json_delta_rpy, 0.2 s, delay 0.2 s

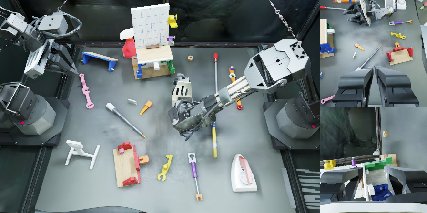R 134 -53 112, 97 -5 -23, -23 7 -97, 36. L -4 247 317, 0 -59 -81, -100 0 1, 0. Camera -428 0 810, 54 2 -84, 2 -100 -1

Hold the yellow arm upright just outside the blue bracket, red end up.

{"right": {"position": {"x": -10.4, "y": -13.9, "z": -1.7}, "rotation": {"roll": -0.1, "pitch": 6.3, "yaw": -11.0}, "grip": 0.60}}
